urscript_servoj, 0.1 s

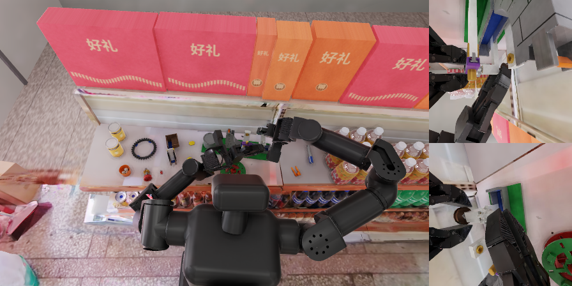R joints -118 -57 114 -116 24 -14 54, 514 -148 105, 52 19 -83, 8 96 27, 36. L joints -23 27 -40 -119 123 16 35, 428 -133 102, 41 -88 -23, -1 -26 97, 16. Camera -167 46 1088, 53 3 -85, 8 -100 1
servoj([-2.0618, -0.9963, 1.9928, -2.0170, 0.4169, -0.2496, 0.9343]) # right
rq_move(165) # right
servoj([-0.4008, 0.4662, -0.6953, -2.0802, 2.1517, 0.2858, 0.6075]) # left
rq_move(216) # left

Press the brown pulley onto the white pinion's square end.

servoj([-2.0617, -1.0040, 1.9930, -2.0359, 0.4181, -0.2430, 0.9383]) # right
rq_move(192) # right
rq_move(255) # left
